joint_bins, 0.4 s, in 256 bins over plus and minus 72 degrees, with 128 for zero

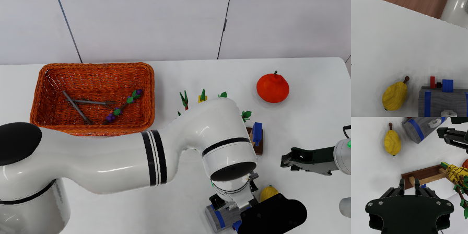R joints 79 49 -29 100 38 12 -56, 349 -241 151, 28 32 -90, 20 90 38, 17. L joints -88 -121 -49 -56 115 -72 -282, 291 -128 113, 8 -20 -98, -37 91 -21, 32. Camera 110 -6 764, 50 -1 -87, -2 -100 0

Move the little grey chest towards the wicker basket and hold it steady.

127 129 129 125 123 130 122 68 126 129 137 130 120 135 125 133
